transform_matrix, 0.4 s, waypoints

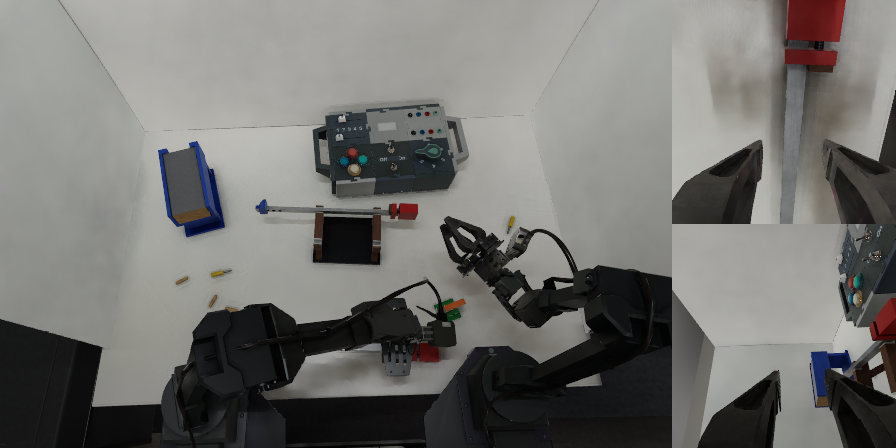R 303 -200 225, 81 58 0, -1 2 -100, 31. L 100 -83 71, 0 -1 -100, -100 6 0, 40. Camera -20 32 1017, 39 -1 -92, -4 -100 -1
right matrix: 0.584 -0.009 0.811 0.303 -0.811 0.021 0.584 -0.200 -0.022 -1.000 0.005 0.225; gripper: 0.031
left matrix: -0.058 -0.998 0.002 0.100 -0.998 0.058 -0.015 -0.083 0.015 -0.003 -1.000 0.071; gripper: 0.040

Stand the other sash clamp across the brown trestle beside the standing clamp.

right matrix: 0.584 -0.007 0.812 0.303 -0.811 0.021 0.584 -0.200 -0.021 -1.000 0.006 0.225; gripper: 0.032
left matrix: -0.059 -0.998 -0.002 0.097 -0.998 0.059 0.000 -0.076 0.000 0.002 -1.000 0.016
